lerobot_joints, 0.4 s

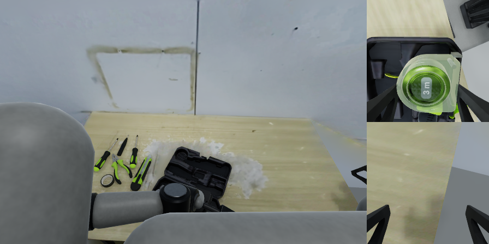R joints 39 50 53 -113 19 45 -53, 360 -536 147, 57 9 -82, 17 -99 1, 89. L joints -21 48 -84 -129 -47 51 -60, 244 24 80, -8 -14 -99, -91 41 1, 66. Torso joints 720. Base. Camera 65 59 699, 69 1 -72, 0 -100 -2
{"right_j1.pos": 39.0, "right_j2.pos": 50.1, "right_j3.pos": 53.4, "right_j4.pos": -113.4, "right_j5.pos": 19.4, "right_j6.pos": 45.2, "right_j7.pos": -53.0, "right_grip.pos": 99, "left_j1.pos": -21.2, "left_j2.pos": 47.6, "left_j3.pos": -83.9, "left_j4.pos": -128.9, "left_j5.pos": -46.8, "left_j6.pos": 51.0, "left_j7.pos": -59.9, "left_grip.pos": 74, "t1.pos": 720.0, "forward.pos": 0.0, "left.pos": 0.0, "turn_left.pos": 0.0}

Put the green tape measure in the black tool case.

{"right_j1.pos": 39.0, "right_j2.pos": 50.1, "right_j3.pos": 53.4, "right_j4.pos": -113.4, "right_j5.pos": 19.4, "right_j6.pos": 45.2, "right_j7.pos": -53.0, "right_grip.pos": 99, "left_j1.pos": -21.0, "left_j2.pos": 47.3, "left_j3.pos": -83.9, "left_j4.pos": -128.7, "left_j5.pos": -46.8, "left_j6.pos": 50.7, "left_j7.pos": -59.5, "left_grip.pos": 28, "t1.pos": 720.0, "forward.pos": 0.0, "left.pos": 0.2, "turn_left.pos": 0.0}
